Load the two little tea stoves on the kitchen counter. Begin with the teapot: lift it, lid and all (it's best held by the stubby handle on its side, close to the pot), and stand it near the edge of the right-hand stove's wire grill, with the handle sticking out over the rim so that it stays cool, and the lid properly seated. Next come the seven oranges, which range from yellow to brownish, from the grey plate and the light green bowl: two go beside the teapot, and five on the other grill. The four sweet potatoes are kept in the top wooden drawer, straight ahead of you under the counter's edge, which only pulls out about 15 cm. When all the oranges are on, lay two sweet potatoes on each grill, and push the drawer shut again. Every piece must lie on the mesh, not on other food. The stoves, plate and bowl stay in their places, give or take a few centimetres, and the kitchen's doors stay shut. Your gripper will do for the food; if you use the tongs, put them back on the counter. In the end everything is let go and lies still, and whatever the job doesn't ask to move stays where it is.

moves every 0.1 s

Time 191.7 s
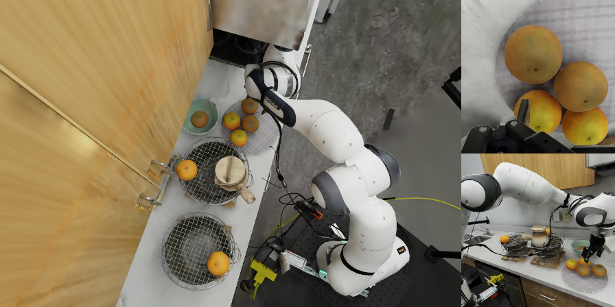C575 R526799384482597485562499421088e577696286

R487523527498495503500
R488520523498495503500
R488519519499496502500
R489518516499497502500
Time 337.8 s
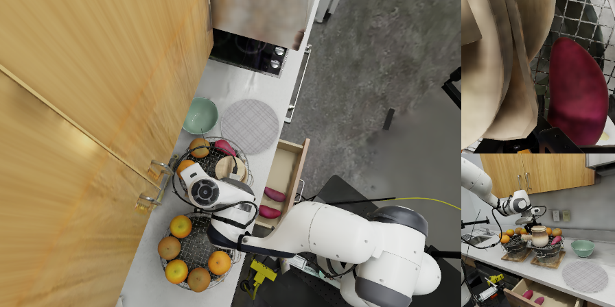C575 R473782295490598516476513404062e582673241

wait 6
R501486498
R501472496
R503459489
R506449483501500500500
R514446471502499500500
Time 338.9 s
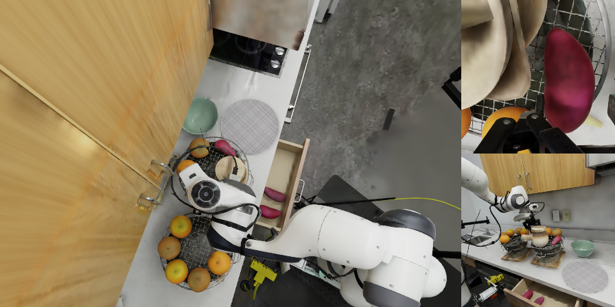C575 R473773293487598516477513404062e586672238

R521446463503499500500
R533452461
R545459463502502499500
R554470472501504498500
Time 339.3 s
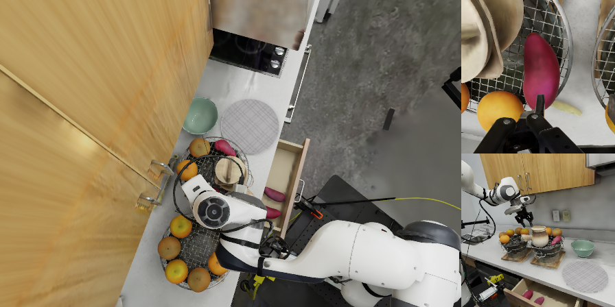C575 R478759282486597518480515403062e598671231

R559477480501505497500
R556484486500505497500
R557489492499506496500
R557493496499506495500
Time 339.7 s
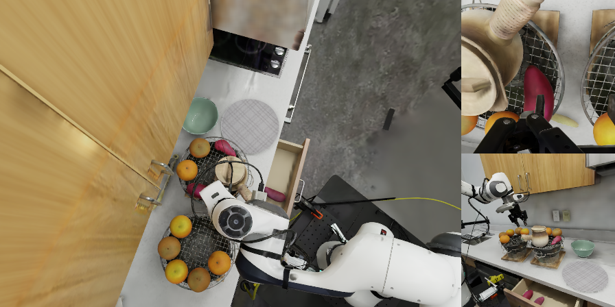C575 R492754278489598518478516404062e611672225

R559495499498506495500
R548496501499505496500
R548500504498505496500
R550503506498504496500
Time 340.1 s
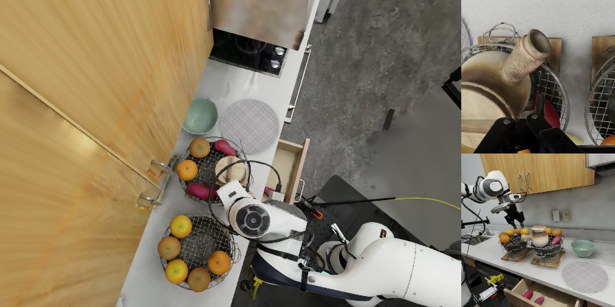C575 R504754277492598517475515404062e620674221

R555506509497504495500
R545504508498504496500
R544508510498504496500
R545512512498504496500
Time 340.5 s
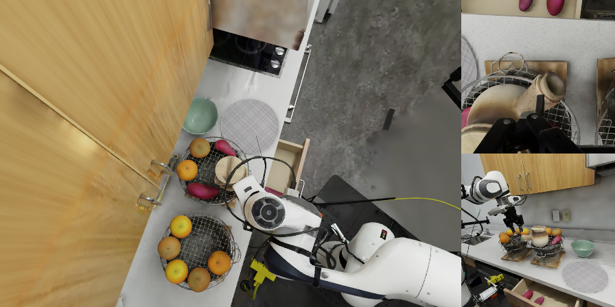C575 R515757279496599515472513405062e626676219

R548517515498504495500
R547523519498504495505
R544527521499503496505
R541530523499503496505
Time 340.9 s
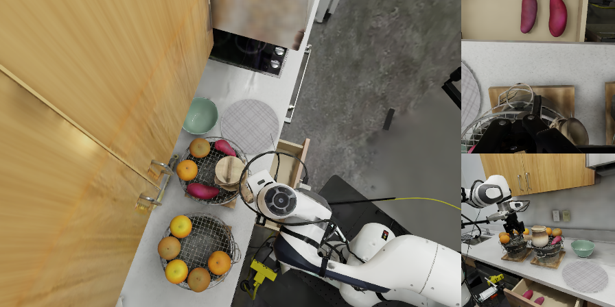C575 R526765282499600510469509405067e630678217

R530522520501502497500
R524525522502502498500
R521529524503502498500
R522535528503502498500
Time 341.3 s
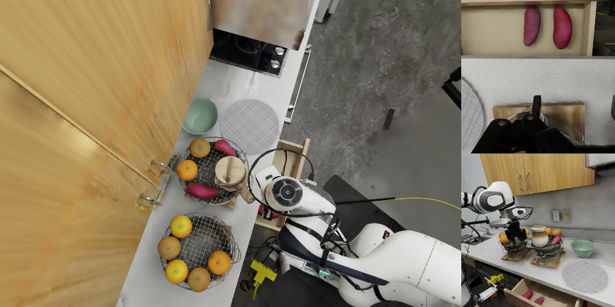C575 R533773286501600508467508406068e630678216

R519529525503501497500
R517532525502501497500
R515534526502501497500
R515539529502501497500
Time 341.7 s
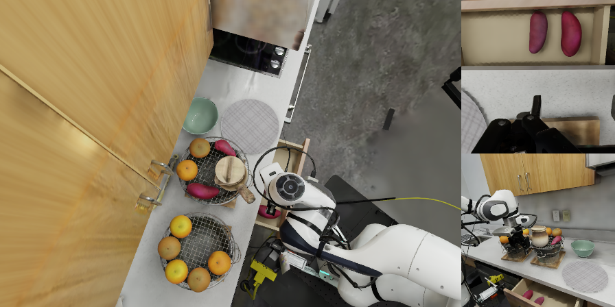C575 R537783290501600508465507406068e627676218

R513532525502501497500
R512535525502501497500
R511537525502500497500
R512542526502500497500
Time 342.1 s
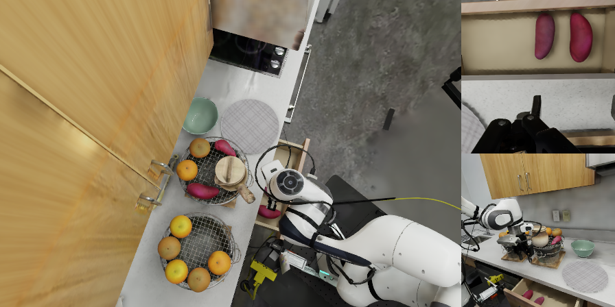C575 R539794295502600507464507407068e620674222

R511535523502500497500
R510537522502500497505
R509539521502500497505
R510545522502500497500
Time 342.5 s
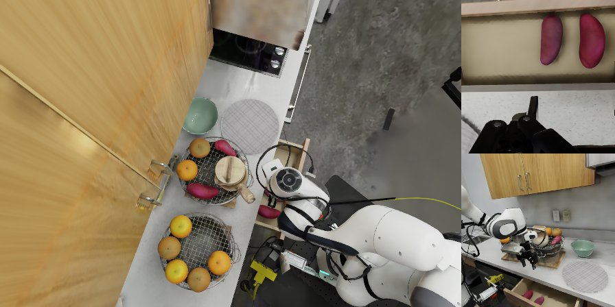C575 R541804298502600507463507407073e611671229

R509537519501500497500
R509540516
R509542514
R509547513
